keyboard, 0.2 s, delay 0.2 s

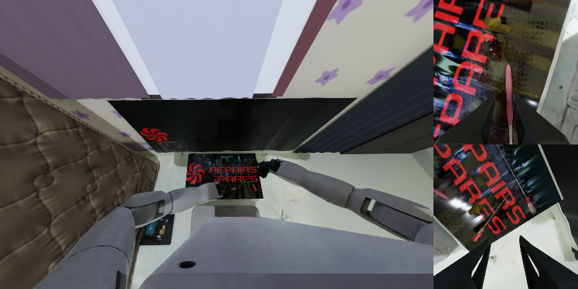R 314 910 257, -17 98 13, 54 -2 84, 52. L 96 1004 140, 42 90 14, 32 -1 -95, 31. Base. Camera 1027, 0 88 47, 100 0 0

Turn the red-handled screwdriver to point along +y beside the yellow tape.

R> f3 s21 e7 x5 L> a2 f3 s2 x31
